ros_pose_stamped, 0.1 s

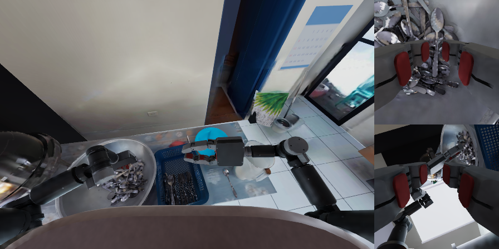R 360 13 372, 8 97 -21, -34 -17 -93, 37. L 398 372 112, 24 10 -97, 37 -93 0, 32. Base. Head 0 50. Camera 78 0 933, 63 0 -77, 0 -100 0
right_pose: {position: {x: 0.3598, y: 0.0128, z: 0.3722}, orientation: {x: -0.761, y: 0.158, z: 0.077, w: 0.624}}
right_gripper: {position: 0.0366}
left_pose: {position: {x: 0.3977, y: 0.3720, z: 0.1116}, orientation: {x: -0.973, y: -0.189, z: -0.128, w: 0.024}}
left_gripper: {position: 0.0318}
base: {forward: 0.0000, left: 0.0000, turn_left: 0.000}
head: {pan: 0.000, tilt: 0.878}

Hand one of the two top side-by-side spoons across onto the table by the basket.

right_pose: {position: {x: 0.3600, y: 0.0128, z: 0.3723}, orientation: {x: -0.762, y: 0.158, z: 0.077, w: 0.624}}
right_gripper: {position: 0.0342}
left_pose: {position: {x: 0.3953, y: 0.3715, z: 0.1052}, orientation: {x: -0.973, y: -0.183, z: -0.138, w: 0.027}}
left_gripper: {position: 0.0326}
base: {forward: 0.0000, left: 0.0000, turn_left: 0.001}
